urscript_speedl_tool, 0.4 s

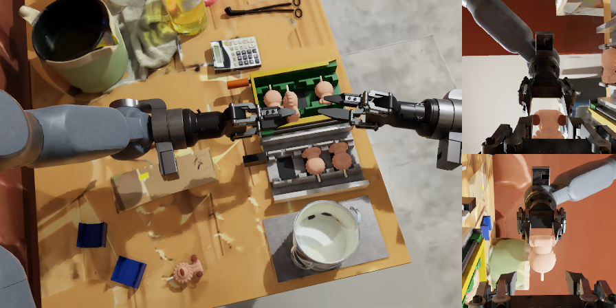R 125 739 370, -99 -7 14, 7 -100 -4, 53. L 53 732 346, 99 8 13, -9 100 3, 36. Camera 868, -7 93 35, 100 7 0

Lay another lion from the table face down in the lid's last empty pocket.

speedl(in_tool([0.001, 0.001, 0.004, 0.00, 0.00, 0.00]), a=5) # right
rq_move(122) # right
speedl(in_tool([-0.004, -0.002, 0.001, 0.01, 0.01, 0.02]), a=5) # left
rq_move(255) # left
